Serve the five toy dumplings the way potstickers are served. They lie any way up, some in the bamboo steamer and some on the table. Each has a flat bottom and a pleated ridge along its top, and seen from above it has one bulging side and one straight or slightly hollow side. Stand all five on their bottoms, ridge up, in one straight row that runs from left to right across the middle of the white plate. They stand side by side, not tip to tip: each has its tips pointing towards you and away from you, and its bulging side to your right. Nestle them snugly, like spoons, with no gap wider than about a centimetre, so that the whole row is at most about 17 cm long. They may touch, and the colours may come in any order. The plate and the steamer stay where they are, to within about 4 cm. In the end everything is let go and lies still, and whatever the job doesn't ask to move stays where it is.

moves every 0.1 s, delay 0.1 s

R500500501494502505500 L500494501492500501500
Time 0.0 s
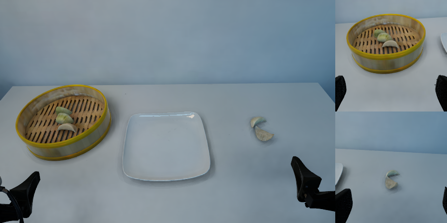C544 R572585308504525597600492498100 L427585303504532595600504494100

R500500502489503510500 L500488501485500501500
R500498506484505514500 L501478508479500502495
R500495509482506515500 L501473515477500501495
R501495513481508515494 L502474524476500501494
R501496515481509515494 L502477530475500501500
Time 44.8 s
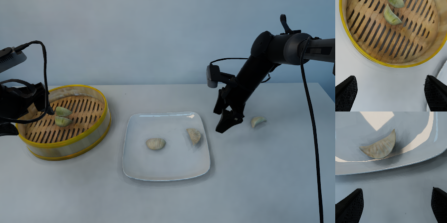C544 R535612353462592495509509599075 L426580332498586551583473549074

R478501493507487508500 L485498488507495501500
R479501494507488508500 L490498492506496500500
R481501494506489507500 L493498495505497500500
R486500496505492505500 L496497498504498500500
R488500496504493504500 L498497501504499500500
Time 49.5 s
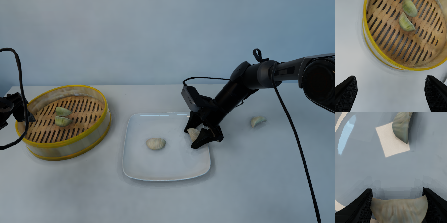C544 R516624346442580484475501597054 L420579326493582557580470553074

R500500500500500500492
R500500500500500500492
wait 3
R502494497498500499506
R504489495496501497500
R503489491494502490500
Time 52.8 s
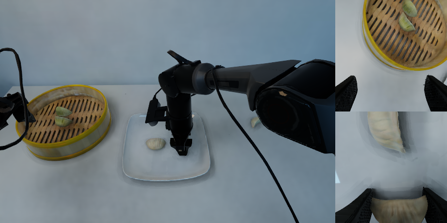C544 R513625342510599502509497600054 L420579326493582557580470553074

R503502504
R503502505502500498514
R503502504501500499506
R502501502
hold
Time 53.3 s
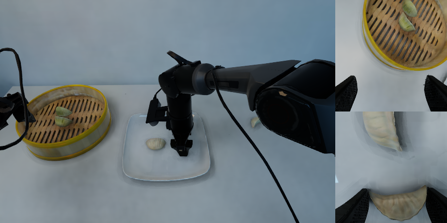C544 R513626343511599503509496600062 L420579326493582557580470553074

hold
hold
hold
R500501501500500500511
R500501501500500500511
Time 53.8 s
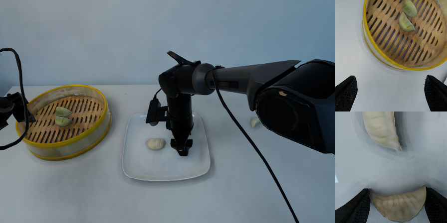C544 R513626343511599503509496600062 L420579326493582557580470553074

R500501500500500499506
R500501498
R500501498
hold
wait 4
R501495497 L512502509495504499500
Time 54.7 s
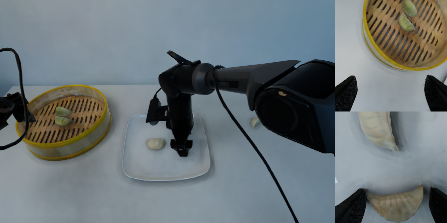C544 R513625344511599504509495599070 L420579326493582557580470553074

R502488494499500500500 L524503517491508499500
R502488494 L523502516491508499500
R507479497500503501500 L526505517490508499500
R511469502502506503500 L529506520490509499500
R514460506503509504500 L535507524489511499500
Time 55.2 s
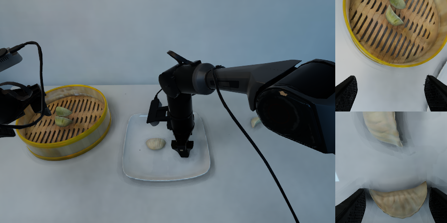C544 R514624343513599503510496599070 L427579332499586551584473547074

R522467514503513505500 L537510524489511499500
R529478518502515505500 L539512521489511500500
R532486522502517504500 L539513520489511500500
R533488521502517504500 L540515517489511501500
R533489519502517505500 L540516514489511501500
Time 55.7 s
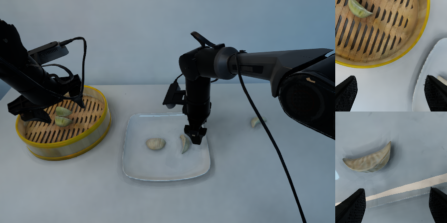C544 R525618349511599503528494596070 L442583343507592539590478537074

R533489519502517505500 L541518512490511501500
R534489518502517505500 L541519509490511501500
R534489517502517504500 L541520508490511501500
R534490517503517504500 L541521506490511502500
R535490516503517504505 L541523503490510502500
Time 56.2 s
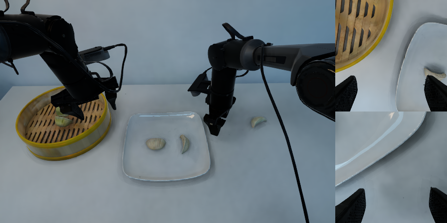C544 R540618356510599500549495587070 L459590349511596526595482526074

R536490515503517505505 L541524500490510502500
R536491515504517505500 L540524498490510502500
R536491514504517504500 L540525496491510503500
R536491513504517504500 L538525494491510503500
R533491511504516504500 L535524493492509503500
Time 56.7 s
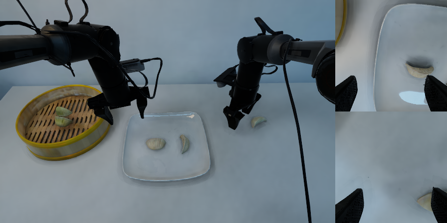C544 R556618360508600499568495573074 L476600351511598515598486515074

R524492509504512504500 L525518493493507502500
R519492508504510503500 L520516493495506502500
R516492507503508503500 L518514494495505502500
R515492506503507503500 L517513494496505502500
R514492506503507503500 L515512494496504502500
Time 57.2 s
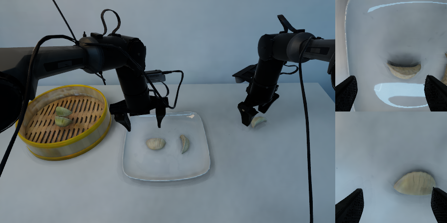C544 R566618362507600499579495562074 L486607350511599508599489507074

R511491505503506502500 L512510494496504501500
R509491505503505502500 L510508494497503501500
R504491505504503502500 L506506495497502501500
R504491505504503502500 L506506494497502502500
R505492505504503502500 L507506495497502502500
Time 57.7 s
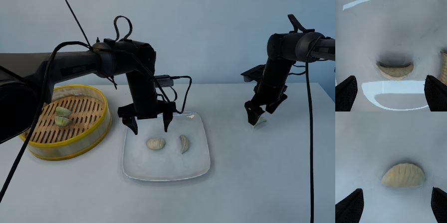C544 R571619363507600499582495557074 L490610350510599506599489504074

R507492505503504502500 L508507494497503502500
R507492504503504502500 L507507494497502501500
R504492504503503502500 L504505495498502501500
R501492504503501502500 L502504495
R499492504503501502500 L502503496
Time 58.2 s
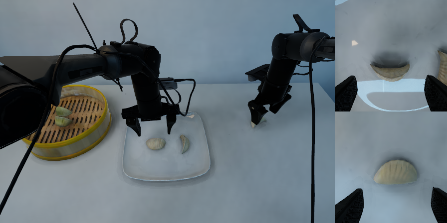C544 R573619363507600499584495554074 L492611349510599504599490503074

R498492504503501502500 L502503496
R498492504503501502500 L502503496
R498492504503501502500 L501503496
R499492504503500502500 L501502497
R499492503 L500501498
R500493503
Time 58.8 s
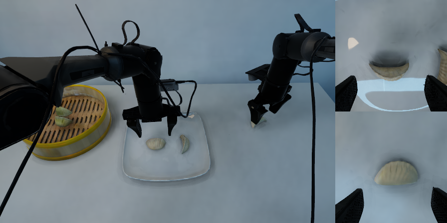C544 R573618363505600500585496553074 L492612348510599503600490502074

R500495502
R500498501
hold
hold
hold
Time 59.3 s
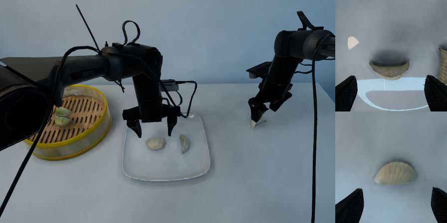C544 R573617364505600501585495553074 L492612348509600503600491501074

L500508499498500502500
L500516498496501503500
L500520499496501503500
L500520499497501502500
L501515501
L502511502499500501500
